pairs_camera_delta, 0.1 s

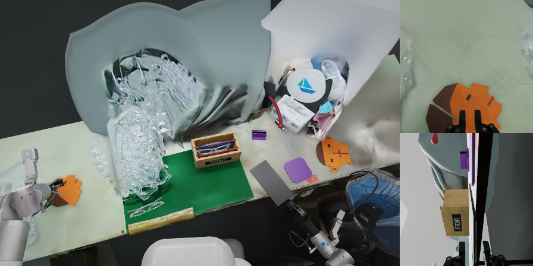R 362 287 1114, -57 -74 37, 0 44 90, 23. L -549 190 1077, -15 -4 99, 94 -30 13, 12. Camera 1133, -1 -44 -90

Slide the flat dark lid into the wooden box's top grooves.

R: position x=+4 y=+7 z=-2 rotation rx=-0.2 ry=+0.1 rz=+0.0 grip=+1 | L: grip=-1
